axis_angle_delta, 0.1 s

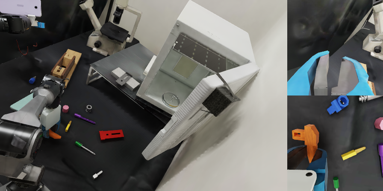R 188 -163 52, 6 5 -100, 100 6 7, 21. L 489 273 252, 77 50 -41, 61 -75 23, 20. Camera -174 -509 867, 74 13 -66, 47 -80 37

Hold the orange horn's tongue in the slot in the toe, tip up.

right position: 0.1 0.0 0.6; rotation: 0.47 -0.85 0.24 0.6; gripper: 0.6
left position: 0.0 0.0 0.0; gripper: 2.0
